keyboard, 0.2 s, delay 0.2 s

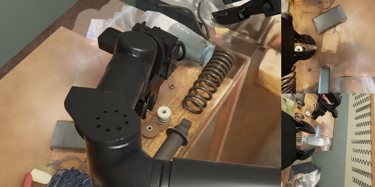R 191 689 819, -74 57 34, 41 -1 91, 61. L 9 866 653, -8 100 5, 53 0 85, 23. Camera 885, 0 78 63, 100 0 0

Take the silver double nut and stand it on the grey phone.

R> x35 L> f2 x1
